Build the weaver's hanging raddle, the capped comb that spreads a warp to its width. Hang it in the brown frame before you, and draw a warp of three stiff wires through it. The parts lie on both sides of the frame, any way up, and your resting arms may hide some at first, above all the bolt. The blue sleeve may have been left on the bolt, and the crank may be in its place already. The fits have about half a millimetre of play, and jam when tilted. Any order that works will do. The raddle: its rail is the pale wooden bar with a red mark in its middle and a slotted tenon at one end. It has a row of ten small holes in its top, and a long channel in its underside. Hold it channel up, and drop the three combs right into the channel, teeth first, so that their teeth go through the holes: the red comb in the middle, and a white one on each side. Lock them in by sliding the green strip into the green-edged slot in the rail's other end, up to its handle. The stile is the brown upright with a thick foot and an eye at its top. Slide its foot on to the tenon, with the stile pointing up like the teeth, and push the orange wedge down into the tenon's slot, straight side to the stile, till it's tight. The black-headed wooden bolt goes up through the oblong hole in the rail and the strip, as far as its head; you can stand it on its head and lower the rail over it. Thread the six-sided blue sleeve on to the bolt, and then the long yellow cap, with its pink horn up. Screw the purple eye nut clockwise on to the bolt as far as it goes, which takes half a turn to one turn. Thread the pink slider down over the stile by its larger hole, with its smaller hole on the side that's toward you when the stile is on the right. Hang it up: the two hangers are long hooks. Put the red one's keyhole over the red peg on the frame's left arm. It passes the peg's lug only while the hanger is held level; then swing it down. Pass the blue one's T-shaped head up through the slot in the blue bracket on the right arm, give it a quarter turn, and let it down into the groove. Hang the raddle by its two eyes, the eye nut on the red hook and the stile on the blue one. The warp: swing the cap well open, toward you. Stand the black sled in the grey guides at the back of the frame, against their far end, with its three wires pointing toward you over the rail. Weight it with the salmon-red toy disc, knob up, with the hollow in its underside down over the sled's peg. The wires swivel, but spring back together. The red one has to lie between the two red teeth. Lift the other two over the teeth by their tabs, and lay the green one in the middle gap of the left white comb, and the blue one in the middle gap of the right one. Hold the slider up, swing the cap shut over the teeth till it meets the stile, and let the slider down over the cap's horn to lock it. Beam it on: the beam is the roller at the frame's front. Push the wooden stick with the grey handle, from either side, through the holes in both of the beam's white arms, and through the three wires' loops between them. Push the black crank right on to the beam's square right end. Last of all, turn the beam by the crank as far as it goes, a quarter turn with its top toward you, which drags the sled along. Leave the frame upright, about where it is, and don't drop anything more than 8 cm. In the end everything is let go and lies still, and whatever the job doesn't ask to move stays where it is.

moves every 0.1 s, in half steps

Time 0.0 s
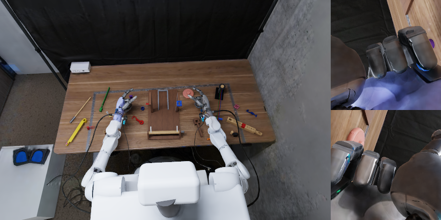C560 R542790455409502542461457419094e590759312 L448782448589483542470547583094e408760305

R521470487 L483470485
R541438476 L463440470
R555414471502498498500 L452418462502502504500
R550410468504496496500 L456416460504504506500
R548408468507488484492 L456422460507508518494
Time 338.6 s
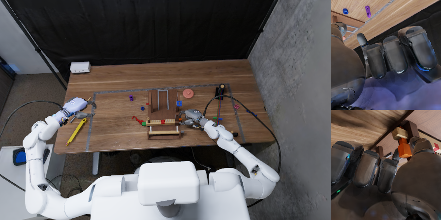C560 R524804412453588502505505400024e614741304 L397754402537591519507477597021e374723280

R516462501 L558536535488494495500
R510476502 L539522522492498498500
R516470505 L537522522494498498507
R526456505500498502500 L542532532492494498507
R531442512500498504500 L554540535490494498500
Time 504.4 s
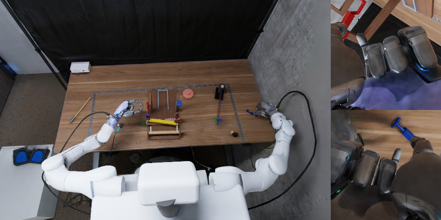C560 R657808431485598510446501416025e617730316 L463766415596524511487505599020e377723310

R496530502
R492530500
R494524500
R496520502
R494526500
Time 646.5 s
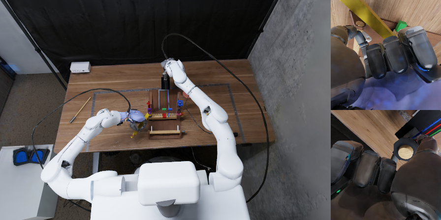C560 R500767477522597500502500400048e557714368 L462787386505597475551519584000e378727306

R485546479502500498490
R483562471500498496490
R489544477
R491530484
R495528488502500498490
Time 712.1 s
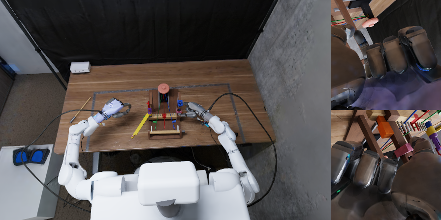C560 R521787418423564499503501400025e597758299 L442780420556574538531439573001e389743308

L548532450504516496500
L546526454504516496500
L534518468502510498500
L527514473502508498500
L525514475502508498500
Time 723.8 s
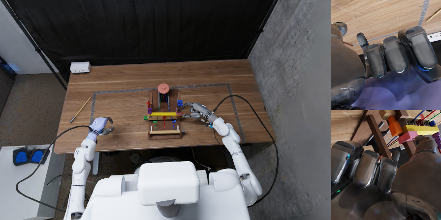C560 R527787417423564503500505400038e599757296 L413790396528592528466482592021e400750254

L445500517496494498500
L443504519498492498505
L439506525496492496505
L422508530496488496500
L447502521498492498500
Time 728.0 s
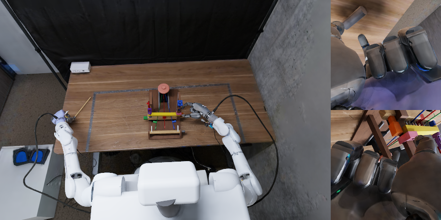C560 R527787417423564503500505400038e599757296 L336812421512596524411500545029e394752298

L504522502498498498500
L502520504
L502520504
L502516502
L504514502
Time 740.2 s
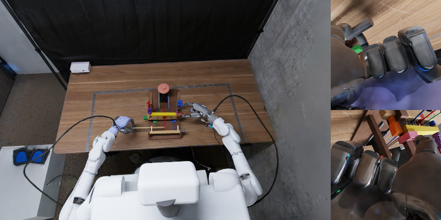C560 R527787417423564503500505400039e599757296 L447801396526596506491496600011e396752269

L540500500
L540500500
L540500500
L542500500
L542500500
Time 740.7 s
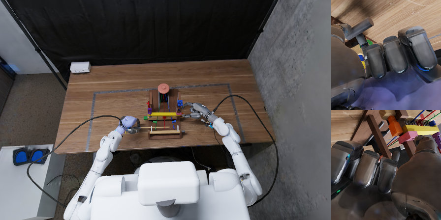C560 R527787417423564503500505400039e599757296 L456801396526596506491496600011e399755271

L538500500
L532500500
L526500499
L516500499
L512500499
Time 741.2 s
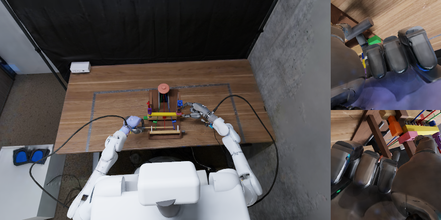C560 R527787417423564503500505400039e599757296 L462801396527596506491496600011e401757272

L512500501
L516500501
L518500499
L518500499
L512500499
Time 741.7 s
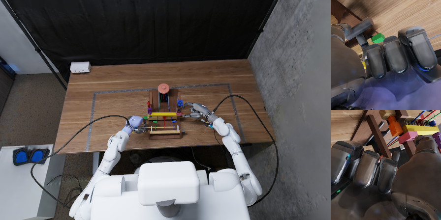C560 R527787417423564503500505400039e599757296 L466801396527596506491496600011e403758273

hold
hold
hold
L500500500500498502492
L500500500502496506492
L502500500502498506492
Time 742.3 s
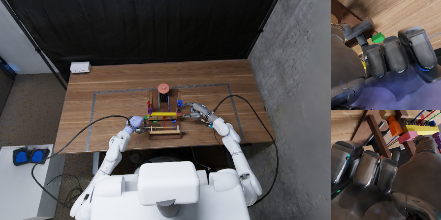C560 R527787417423564503500505400039e599757296 L466801396524597507490495599011e404759273

L504502500502498506492
hold
hold
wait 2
L502502498
L504502496500498500492
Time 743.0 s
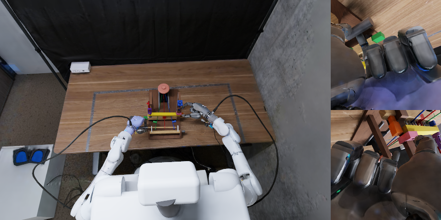C560 R527787417423564503500505400039e599757296 L466801396522597508489494599010e404759273

L504502498
L502502498
hold
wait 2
L500502498500496502492
hold
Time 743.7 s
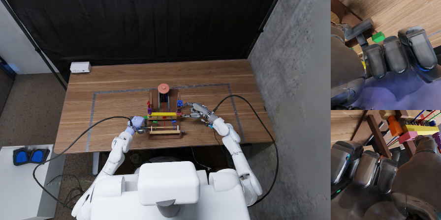C560 R527787417423564503500505400039e599757296 L467801396521597509487494599010e405760273

hold
L504502498
L508502498
L510502498
L512502499
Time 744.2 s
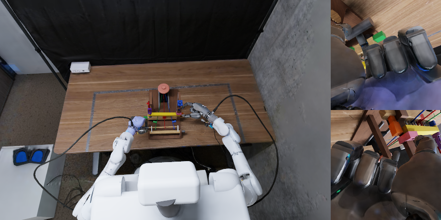C560 R527787417423564503500505400039e599757296 L468801396521597509487494599010e406760273

L508502498
L506502498
hold
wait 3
L504502500
L508502500
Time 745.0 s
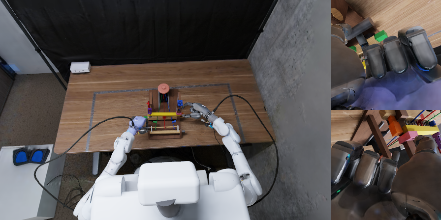C560 R527787417423564503500505400039e599757296 L469801396521597509487494599010e407761273

L510502498
L510502498
L510502498
L510502498
L506502498
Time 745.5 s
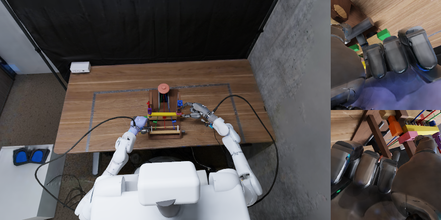C560 R527787417423564503500505400039e599757296 L471801396521597509487494599010e408761274

L504502498
hold
hold
L500502498498500498514
L500502498498500498508
L500500500
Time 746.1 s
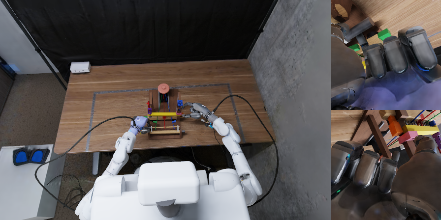C560 R527787417423564503500505400039e599757296 L471801396521597509487494599015e408761274

hold
hold
hold
L498500498500500500510
L494498498500500500510
L494498498500500500505
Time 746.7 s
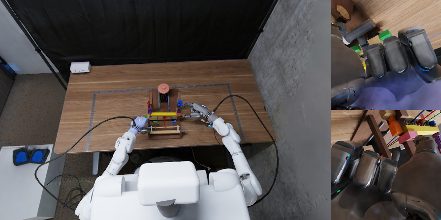C560 R527787417423564503500505400039e599757296 L471801395522597508487495599023e408761274

L494498502
L496498502
L496496502
L496496502
L496498502
L498498502
L498498502
L498496502
L496496502
L496498502
L498498502
L498498502
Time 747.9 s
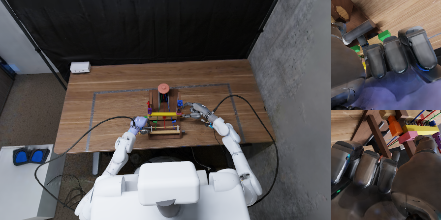C560 R527787417423564503500505400039e599756296 L471801395522597508487495599023e408761274

R516500495503500484500 L494476500
R533498490508498468500 L490456498
R539492490510498464500 L468442500504500496500
R535492490510498466500 L450442504506500490500
R522496491505498478500 L450458508506498496500
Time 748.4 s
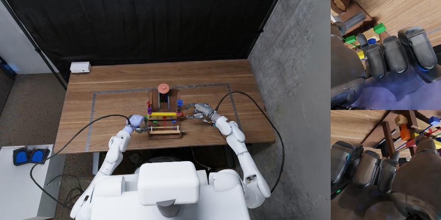C560 R535787415442581506504510401039e606751293 L466792394526596508487495599023e404758271

R520496493505498482500 L443466511508500496500
R524500493505498478500 L440466507508502492500
R526498491507498474500 L417466512510500496500
R524496491507496474500 L417468510512502497500
R522498491507496476500 L417470510512502499500
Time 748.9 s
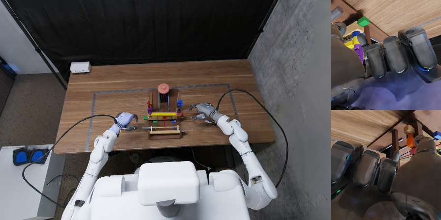C560 R541787413459591510509514401039e611747291 L452783395533593514490488599023e397752266

R524498493507498476500 L415472510510502498500
R522500491507498476500 L417468510510502498500
R522498491507496476500 L415468510512504501500
R522498491507496474500e520472495 L419468510512504503500
R514498497505498484500 L446482507506502502500
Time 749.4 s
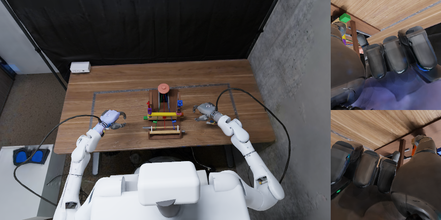C560 R547787411479597514514518403039e615741289 L435776397536591520494480598023e391746264

R512500495505498486500 L450480506506502502500
R520502493507498480500 L442472505508506502500
R522500491507498476500 L423466510510506502500
R512500495505498486500 L448478507506502502500
R510500494505498486500 L449476510504502502500
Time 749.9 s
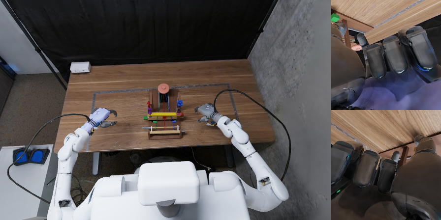C560 R551788410494598519519520404039e617738288 L423771397536590523499476597023e387742266

R518502493507496480500 L446466505504506502500
R522502491507496476500 L425460510506506504500
R514502495505498486500 L452474508506504502500
R512500493505498486496 L453472510504502502500
R518502491507496480500 L448464507502506502500
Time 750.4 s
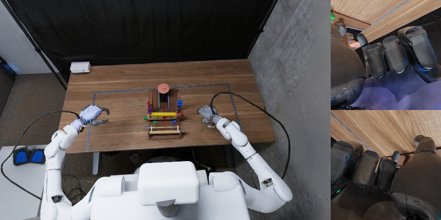C560 R556789408509597524525521405038e619735286 L411764398537590523505474596023e382737270

R520504491509496476500 L431452511502506502500
R512504495505498486500 L454472508
R510504490505498486500 L456470508500502502500
R518504491507496480500 L452460504498506502500
R521506487509496476500 L437448509498504502500
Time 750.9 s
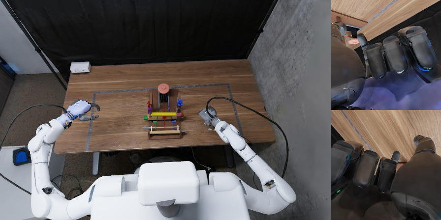C560 R561790406525592531531523408037e621731284 L399754399538590520510474596023e377728277

R529508485511496471500 L460472508
R533514480512494469500 L484492505
R535516478512492467500
R537518478512492465500
R539518474512492465500
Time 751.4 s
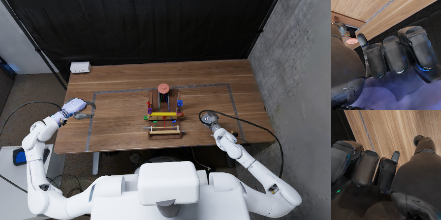C560 R569792403547578542542522412037e622727280 L395752400537591520510475596023e375725280

R542522470512494467500
R546526466510492466500
R548526464510492466500
R556528463508492464500
R560530463508492466500
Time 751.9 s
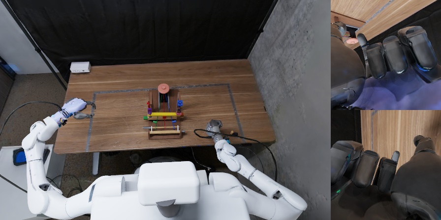C560 R583798394566552554556515418037e623722273 L395752400537591520510475596023e375725280

R537520476505494480500
R539520476503496480500
R545516474505494476500
R548522470503494478500
R539518476503496484500
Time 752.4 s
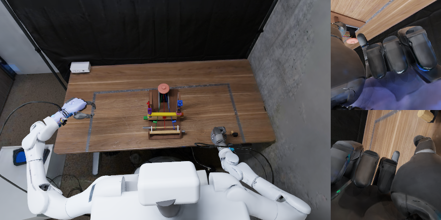C560 R592802389571538560562507422037e624719268 L395752400537591520510475596023e375725280

R533512482501498486500
R527510485501498488500
R523508489500498490500
R518508491500498494500
R514506491502498494500
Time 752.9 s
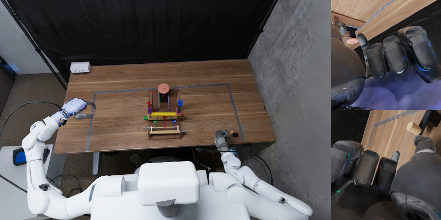C560 R598804385572530562565502424037e624717266 L395752400537591520510475596023e375725280

R516504493502498494500
R515508489500498494500
R516506491500500494500
R512502495
R506502496
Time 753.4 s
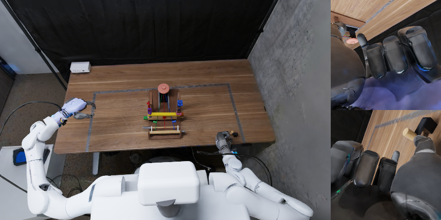C560 R601805384573526563566500425037e624717265 L395752400537591520510475596023e375725280

R502502498
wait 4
R515504511
R525508519
R521506517
R517504517500502500500
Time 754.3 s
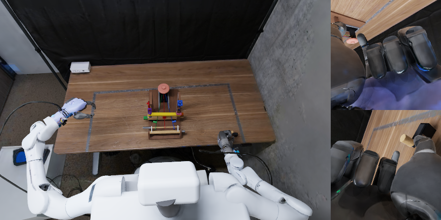C560 R605807386574526563565500424037e624718266 L395752400537591520510475596023e375725280

R515504517
R515506515
R512506511
R510506508500502498500
R510504510
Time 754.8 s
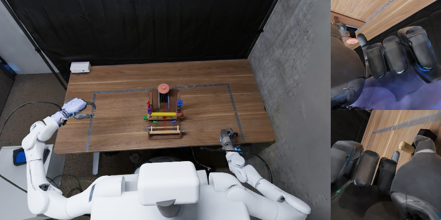C560 R608808389574526562564500423037e624719268 L395752400537591520510475596023e375725280

R510504510
R506506506498500500486
R500508504498500500486
R496506502
hold
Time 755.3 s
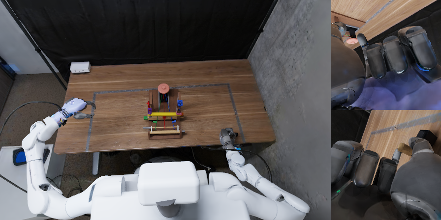C560 R609809391575526561563500423021e624720269 L395752400537591520510475596023e375725280

hold
hold
R500500500500498500479
R500500500500500500479
R500498500500500500489
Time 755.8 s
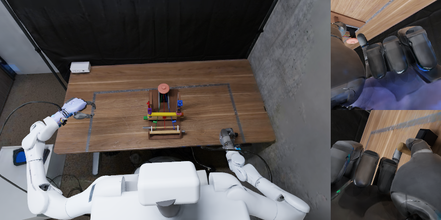C560 R609809390575526561563499423013e624720269 L395752400537591520510475596023e375725280

R500498502500500500489
R498498502500500500489
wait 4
R498484502
R500470500
R500460502
R502460500
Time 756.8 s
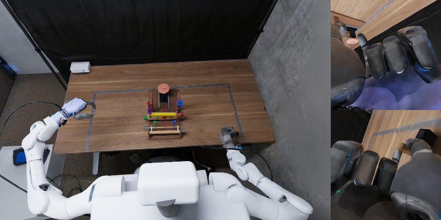C560 R609804391575526561563499423013e624717268 L395752400537591520510475596023e375725280

R500474500
R502490500
hold
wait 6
R493496488490510506490
R483494475479520513490
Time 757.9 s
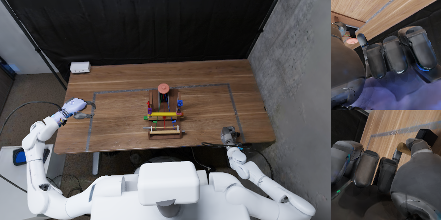C560 R609802388577532555559496419013e625715267 L395752400537591520510475596023e375725280

R469484478479520517490
R467482482481520517490
R469486484483522519490
R467486488483522521490
R464486492483520521490
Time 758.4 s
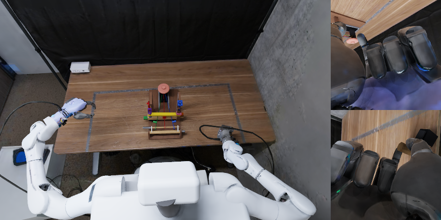C560 R602801382579554530542489410013e625715270 L395752400537591520510475596023e375725280

R464486496485520521490
R466488498485520523490
R464492498485520523490
R466492500485518523490
R464494500485518525490e497520528
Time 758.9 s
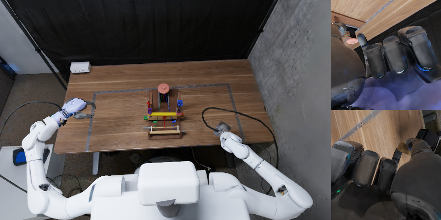C560 R593799379568573506528482406013e626717278 L395752400537591520510475596023e375725280

R466496500483520525490e497524530
R464498502483520525490
R466500506485520525490
R466502508483518523490
R466504508483518523490
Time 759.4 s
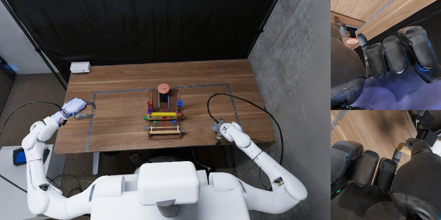C560 R583799379548586483517472406013e625720287 L395752400537591520510475596023e375725280

R463502510483518525490e492524538
R461506512481520525490e490530538
R459506516481520525490
R459506520481518525490
R459508520481518525490
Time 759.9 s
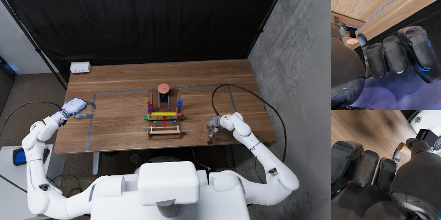C560 R572801382522590461509459409013e623725298 L395752400537591520510475596023e375725280

R457510524481520523490
R455512526479520523490
R450512532479520523490e481518559
R450514536479520521490e479512563
R454514540479520517490
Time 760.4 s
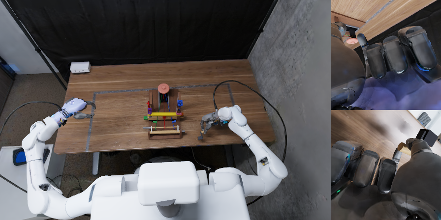C560 R559803390496583444504444417013e618731311 L395752400537591520510475596023e375725280

R456514536479518515490
R467512528485512511490
R477510525490510508490e490492540
R479508523490510506490e496482538
R487508519492508502490
